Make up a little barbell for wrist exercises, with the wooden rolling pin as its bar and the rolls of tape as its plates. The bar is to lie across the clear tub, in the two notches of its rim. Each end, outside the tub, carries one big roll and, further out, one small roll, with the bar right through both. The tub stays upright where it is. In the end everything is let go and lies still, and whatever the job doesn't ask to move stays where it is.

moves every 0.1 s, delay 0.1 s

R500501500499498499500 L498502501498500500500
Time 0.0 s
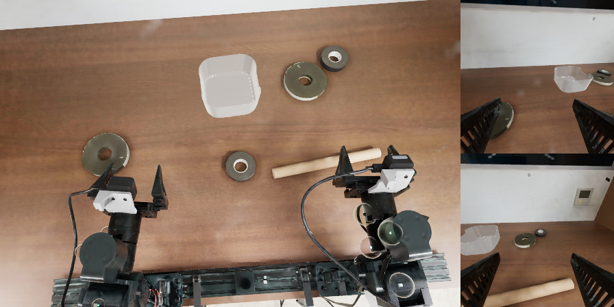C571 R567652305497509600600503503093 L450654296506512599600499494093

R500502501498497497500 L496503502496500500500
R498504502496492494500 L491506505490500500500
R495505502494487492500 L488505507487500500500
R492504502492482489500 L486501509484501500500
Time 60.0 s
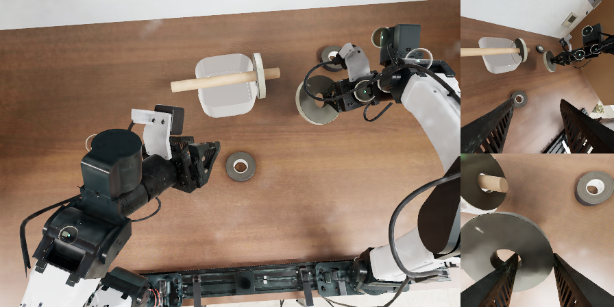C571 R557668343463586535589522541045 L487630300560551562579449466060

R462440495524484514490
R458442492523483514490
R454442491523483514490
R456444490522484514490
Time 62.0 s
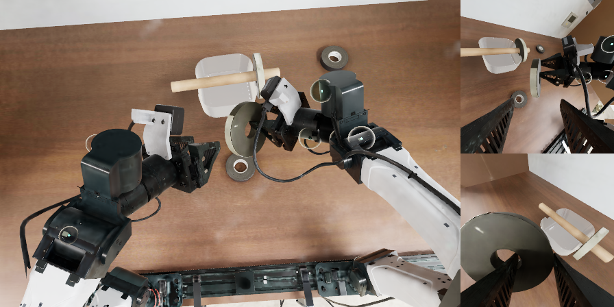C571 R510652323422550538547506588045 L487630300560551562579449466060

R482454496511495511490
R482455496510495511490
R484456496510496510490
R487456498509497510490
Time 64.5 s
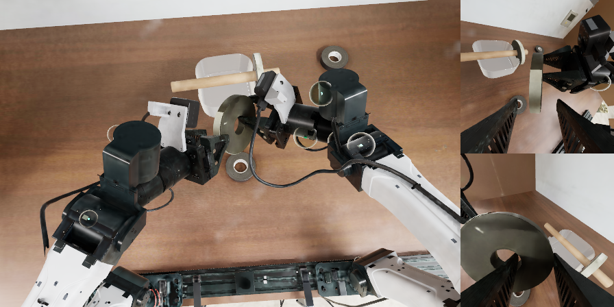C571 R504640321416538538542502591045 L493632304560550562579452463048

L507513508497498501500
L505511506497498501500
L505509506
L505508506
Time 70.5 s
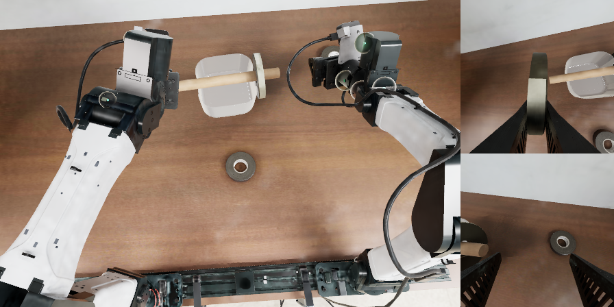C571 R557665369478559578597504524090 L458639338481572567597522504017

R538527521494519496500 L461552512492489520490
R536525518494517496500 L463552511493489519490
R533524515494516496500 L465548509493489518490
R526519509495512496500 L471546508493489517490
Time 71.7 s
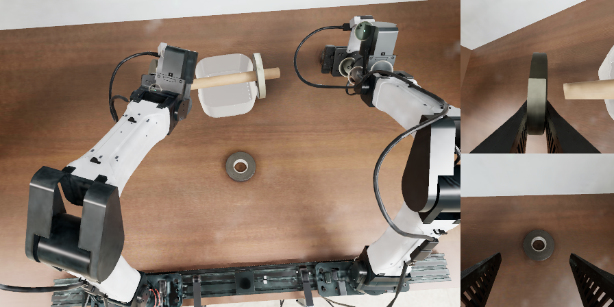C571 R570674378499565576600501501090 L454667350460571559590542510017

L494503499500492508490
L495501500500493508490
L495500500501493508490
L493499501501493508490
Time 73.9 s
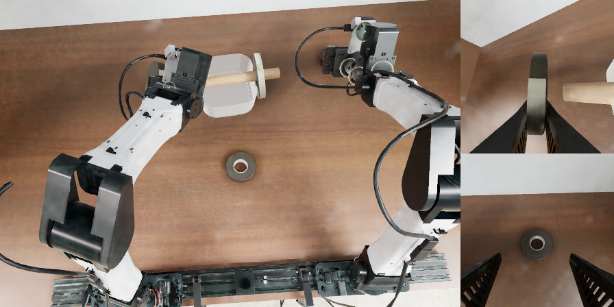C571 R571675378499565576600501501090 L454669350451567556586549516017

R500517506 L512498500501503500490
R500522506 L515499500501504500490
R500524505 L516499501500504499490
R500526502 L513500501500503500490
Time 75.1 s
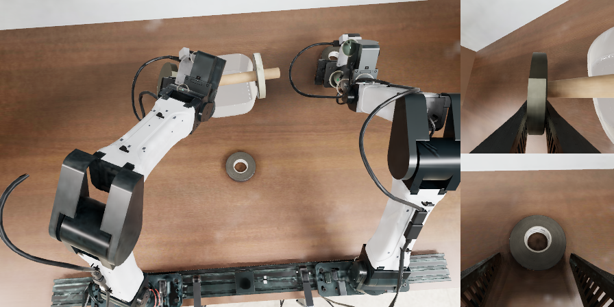C571 R571694382499567575600501501090 L461671350454567558586550511017

R500499512 L503504501499501500490
R500502508 L502505501
R500503507 L503505500
R500503508 L503503500
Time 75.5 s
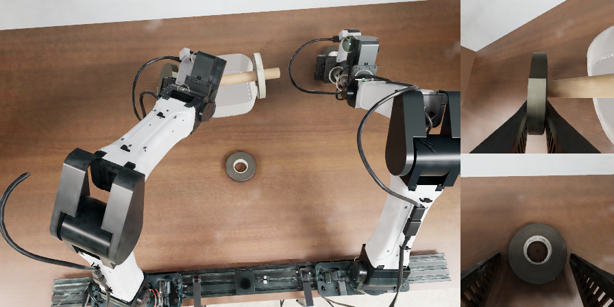C571 R571693386499565576600501501090 L461671350454568557586550510017

R500503508 L502503500
R500503504 L502503500
R500503501 L502503500
R500502500 L502503500
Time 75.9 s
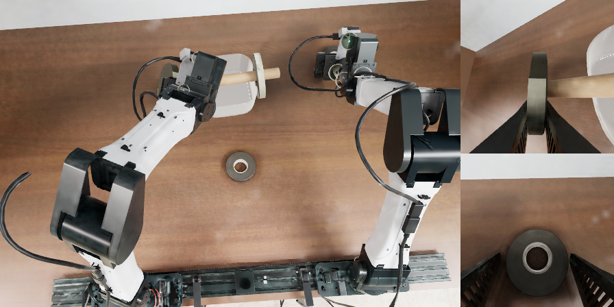C571 R571694388499565576600501501090 L461671350454568557586550510017

R500502500 L502503500
R500502500 L501502500
R500502500 L501502500
L501502500
L501502500
R500500501500500499460 L501502500
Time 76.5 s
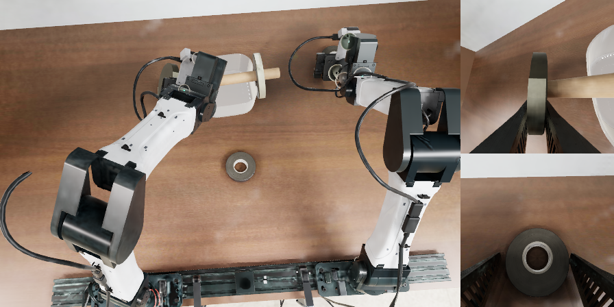C571 R571694388499565576600501501090 L461671350454567558586550510017

R500500501500500499460 L501502500
R500500500500500500460 L501502500
R499500500500500500460 L501502500
R499500500500500500460 L501502500
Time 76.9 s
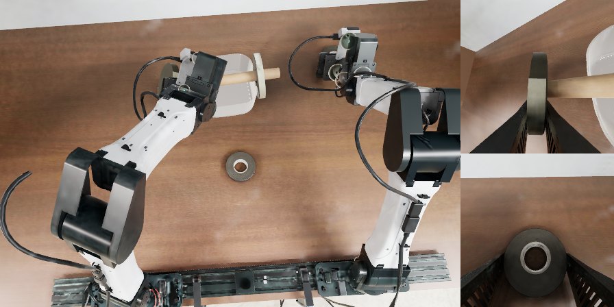C571 R571694388500565576600500500076 L461671350454567558586550510017

L501502500
L501502499
L501502499
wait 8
R499496500
R500492500 L501502500
R499484499500501501490 L502502500499500498490
R498476498500501502490 L502502500500500497490
R495469495499504506490 L503502501500500495490
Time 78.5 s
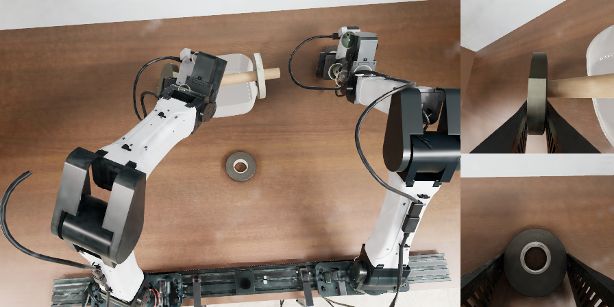C571 R571694388500567574600500500076 L461671350454567558586550510017

R492463494498507509490 L503503501500500494490
R488461494498511514490 L503503501500500492490
R483459495499513517490 L503502501501500490490
R479457496500515520490 L503502500501500488490
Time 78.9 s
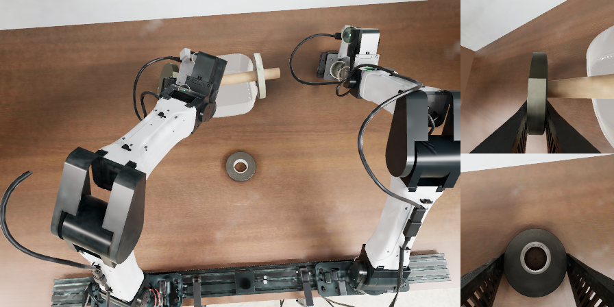C571 R570693383499575567599507493076 L461672350454568558586549511017

R478456497500516521490 L502503499500500487490
R479454498501517522490 L502503497500500487490
R478453498501517522490 L503503496500501487490
R477453497500517523490 L503503495500501486490
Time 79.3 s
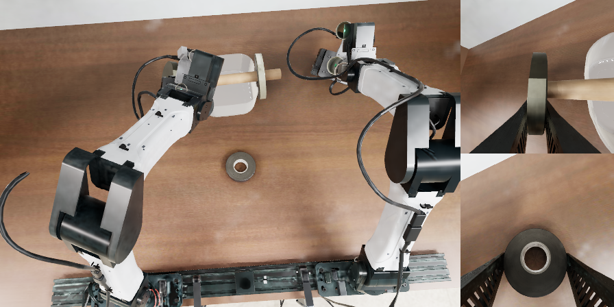C571 R565690378497581559594522475076 L462672352458569559590543513017

R476454497500516523490 L502503493499501486490
R475455497500516523490 L502503492499501486490
R475456496500516523490 L503503493499501485490
R474456495499517524490 L503503492500501483490
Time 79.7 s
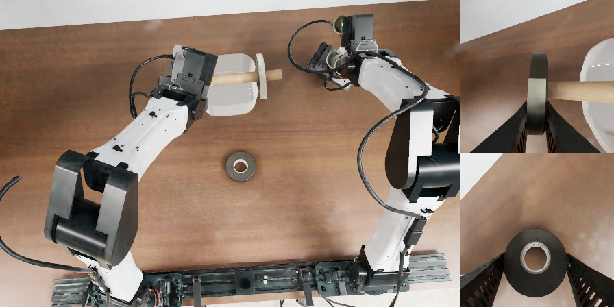C571 R560686374490585552582537455076 L462672352465572560593533514017

R474457494499517524490 L503504492500501481490
R474456494499516524490 L502503491499501480490
R474457493499516523490 L501502490499501479490
R472458493499515523490 L500500490499501481490
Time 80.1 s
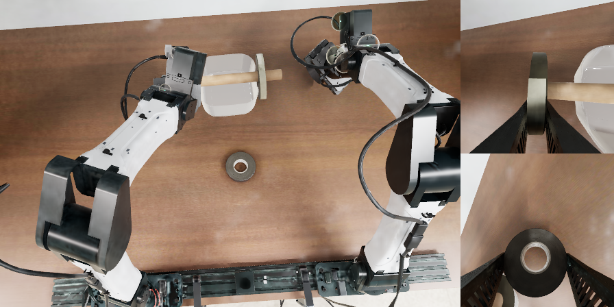C571 R554682370482587546564546439076 L462672352476575561597518515017

R471460493498515522490 L500498490499500482490
R471465494499512519490 L499496490499500486490
R472469496501509515490 L499495490499500489490
R475472497503506511490 L499494490500500492490
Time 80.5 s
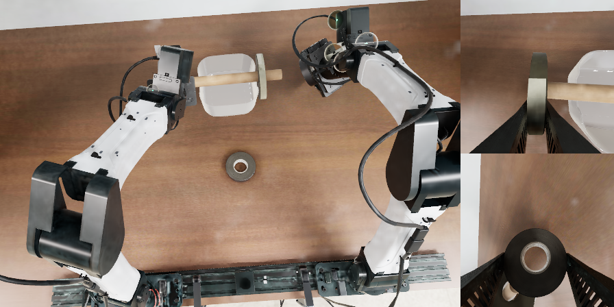C571 R547680367474586544547551428076 L462672352485578561599507516017

R481473498504504508490 L499494491500500493490
R485475498504503506490 L499493491500500494490
R486478497504502505490 L499492492500500495490
R486480497504501504490 L499492492500500496490
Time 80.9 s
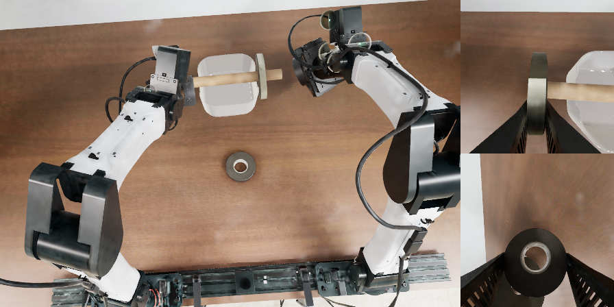C571 R544679367472585544543552426076 L462672352487578561599505516017

R485481496504500504490 L499491492500500496490
R486483495504500503490 L499491492500500496490
R489484496504501503490 L498491492500500496490
R492484495503501502490 L498490493501500496490
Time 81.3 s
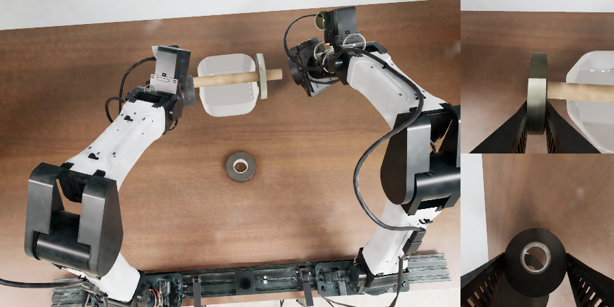C571 R540678367471584545541554426076 L462672352487578561599504516017

R495483495503501502490 L498490493501500496490
R497483496503500502490 L498491495501500497490
R497483496504500502490 L497491498
R497483496504500502490 L495492501502498499490
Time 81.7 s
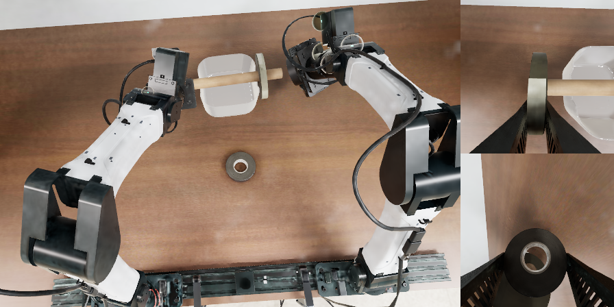C571 R540678367471584545541554426076 L464672349492580559599500513017

R497484497503500501490 L494492502503498500490
R497489498 L494493502502498501490
R498496499 L496496502
R499502499 L497497503
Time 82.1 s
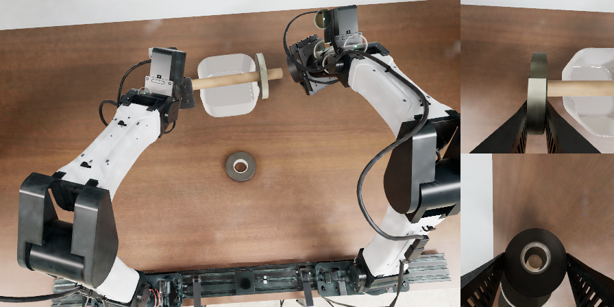C571 R539673366470582548540557428076 L463671349492580560599499514017

R500503499 L497497502
R500502499 L497497502
R500502499 L497497502
R500502499 L498497502
R500502499 L499498502
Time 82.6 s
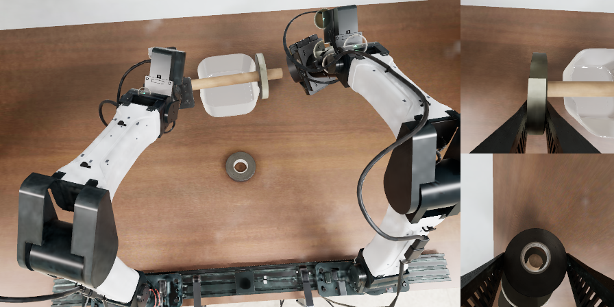C571 R539673366470582548540557428076 L462671349491579560599500515017

R500502499 L500498502
R500502499 L501498502
R500502499 L501498502
L501498502
L501498502
L501498502
L501498502
L501498502
L501498502
L501498502
L501498502
L501498501
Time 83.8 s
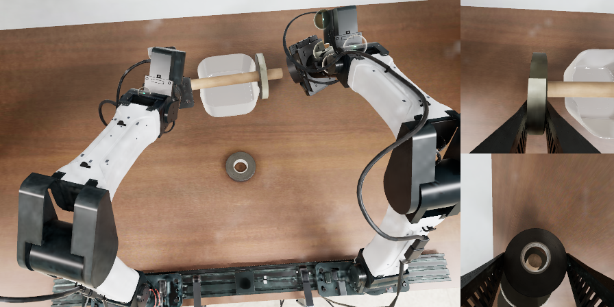C571 R539674366470583548540556428076 L462670350490579560599500515017

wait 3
L501500500
L501500501
L504500501
L506501502
L510502501
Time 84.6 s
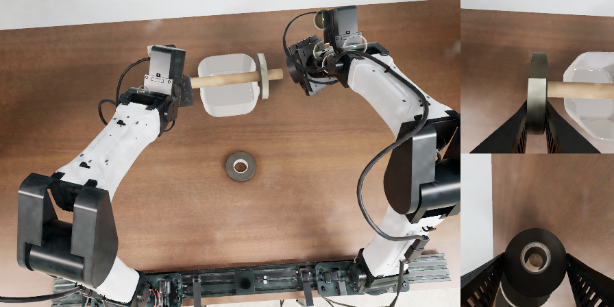C571 R539674366470583548540556428076 L462669350491578561599500515017

L513504501
L516507500
L519510500
L519514499497500500490
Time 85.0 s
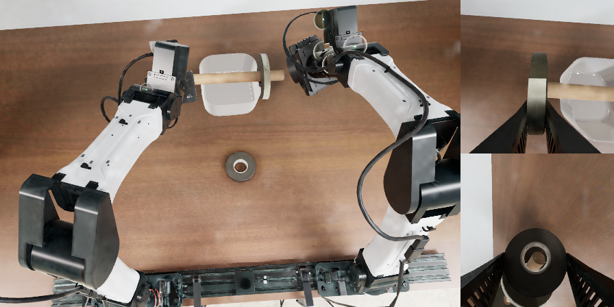C571 R539674366470583548540556428076 L465666352491576564599499516017

L517517499496500501490
L512520498495499501490
L510520498495499502490
L510519498495499502490
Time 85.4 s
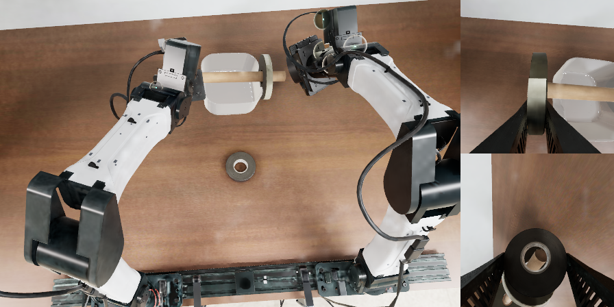C571 R539674366470583548540556428076 L469665352491576564599498516017

L511519498495500502490
L509519498496500501490
L509519497496500501490
L510519498495500502490
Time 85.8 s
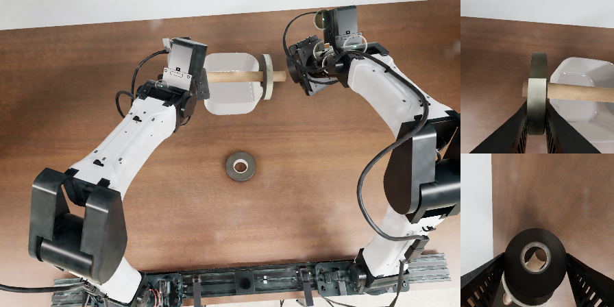C571 R539674366470583548540556428076 L471665353491576564599498516017

L509519498495500502490
L507519498496500502490
L504519497496500502490
L503519496495500502490
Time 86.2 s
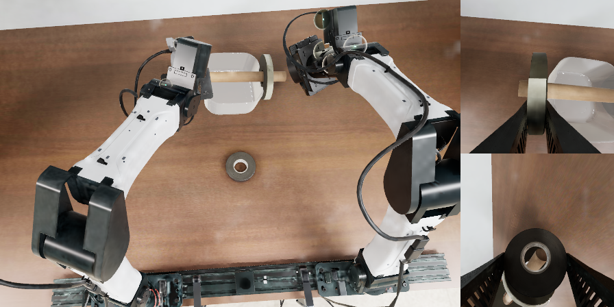C571 R539674366470583548540556428076 L473665353491576564599498516017

L503519496495500502490
L503519497495500502490
L503517497496501502490
L502511497
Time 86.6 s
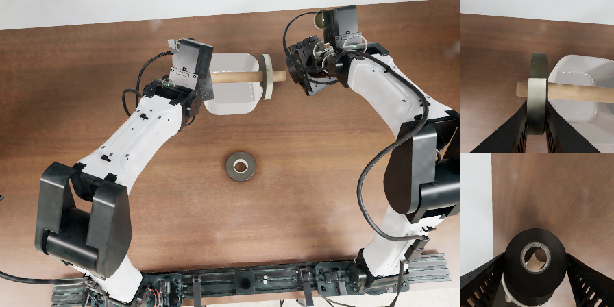C571 R539674366470583548540556428076 L473669353490578562599500517017

L502505498
L501503498
L500502498
L499502498
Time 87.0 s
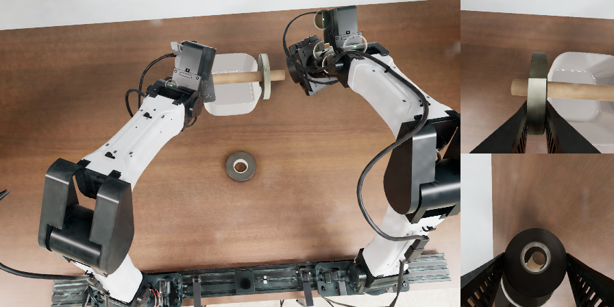C571 R539674366470583548540556428076 L474670353490578561599500516017

L499503498
L499502498
L499502498
L499502498
L499503498
L499502498
L499503498
L499502499
L499502499
L499502499
L499502499
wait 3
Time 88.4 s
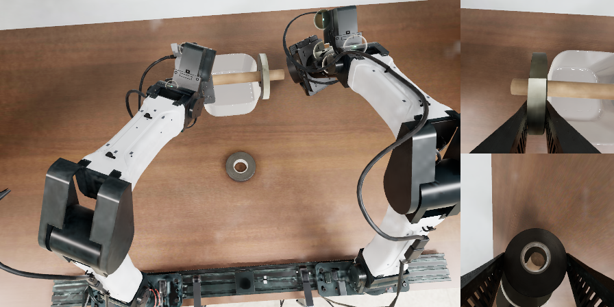C571 R539674366470583548540556428076 L474670352490579561599501516017

hold
L502499501
L503499501
L504499501
L505499501
L506499502
L507499502
L506499502
L505499502
L504498503
L504498503
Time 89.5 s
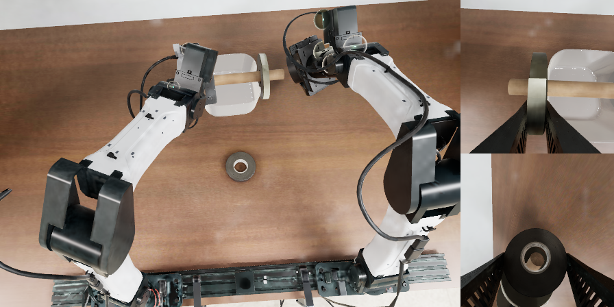C571 R539674366470583548540556428076 L474670352490579561599501515017

L503499503
L503499503
L503499503
L503498503
L501496504
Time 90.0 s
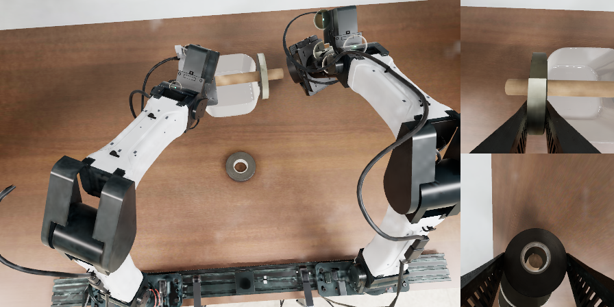C571 R539674366470583548540556428076 L475672351490579560599501515017

L501495504
L501495504501499499514
L501495504
L501496504
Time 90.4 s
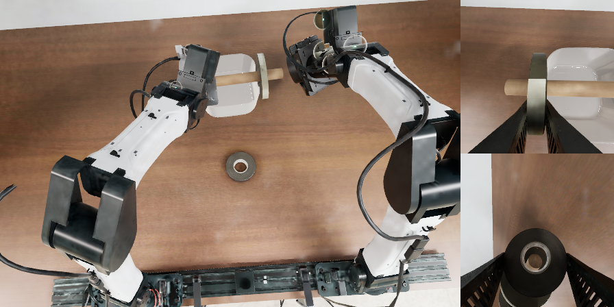C571 R539674366470583548540556428076 L475669353490578562599500515029

L499506497498499500490
L499509495497500500490
L500509495497500500495
L501509495497501500500
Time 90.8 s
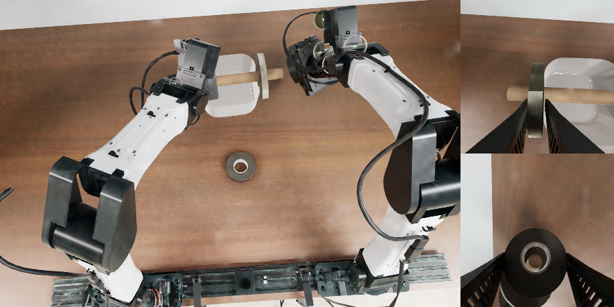C571 R539674366470583548540556428076 L475668354489577563599500517020

L501509495
L501508495
L501507495497501500536
L501506494498501500536
L501499491498501500516
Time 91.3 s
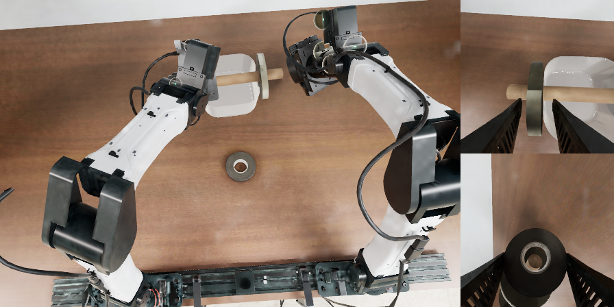C571 R539674366470583548540556428076 L475669353489578562599501516055

L501493488
L503482482
L505470477
L510466471504498498500
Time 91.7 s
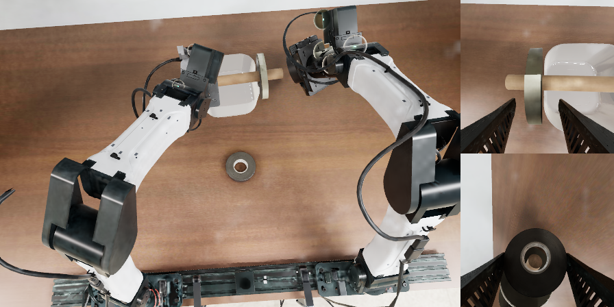C571 R539674366470583548540556428076 L477670347489582557599503515055

L513468467506496498500
L508479475505495499500
L507490474504493500508
L508497472504491500508
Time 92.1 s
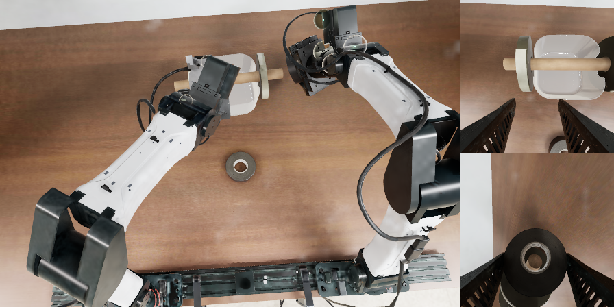C571 R539674366470583548540556428076 L483664339491580559599501514058

L510500467504491501500
L512499468505491500512
L511498469505490500512
L511499469505489499505
